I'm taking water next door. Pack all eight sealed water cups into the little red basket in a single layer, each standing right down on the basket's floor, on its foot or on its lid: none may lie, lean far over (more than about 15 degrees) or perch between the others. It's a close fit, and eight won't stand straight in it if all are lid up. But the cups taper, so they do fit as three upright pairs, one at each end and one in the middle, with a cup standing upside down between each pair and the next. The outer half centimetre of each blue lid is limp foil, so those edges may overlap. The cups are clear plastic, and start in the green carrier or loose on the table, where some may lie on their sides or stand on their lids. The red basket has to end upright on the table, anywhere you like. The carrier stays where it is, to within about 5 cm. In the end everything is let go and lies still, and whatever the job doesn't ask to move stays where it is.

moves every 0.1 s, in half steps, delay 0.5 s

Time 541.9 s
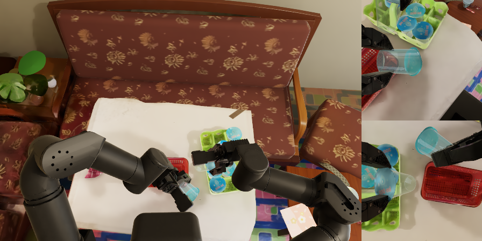C564 R529758326478597509484487598054e608692270 L502763308528595511422529445043e429637295

R499504441495514529490 L492498520519514515490
R508506456495510519490 L496498511514512512490
R511522459497510515490 L495496515516512511490e513508506
R501532449497512525490 L488496523521514514490e514514510
R506536444492510522490 L494502511514512512490
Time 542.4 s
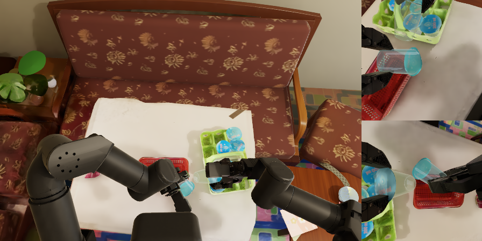C564 R529758314458590510495487599054e617691251 L499763313518595524413527459042e433637295

R509544450491510518490 L494500511514510512490
R505550450496510521490 L490498520517512513490e521508504
R506556444494512522490 L488496521517514515490e514514508
R508554444492512522490 L485502517517510513490
R505546450492508520490e500496502 L488502514515510514490
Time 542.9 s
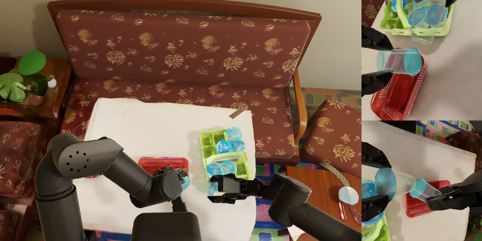C564 R528761302440579512507490599054e621682233 L496763317510592537406521473042e438639296

R506542458493508516490e501502508 L490504510512508512490
R504534467496506511490 L492504510510508508490e493528518
R500520478497502507490 L492506501503504504490
R499514484497502507490 L489510508507504507490
R499512486499502506490 L493510516512508510490
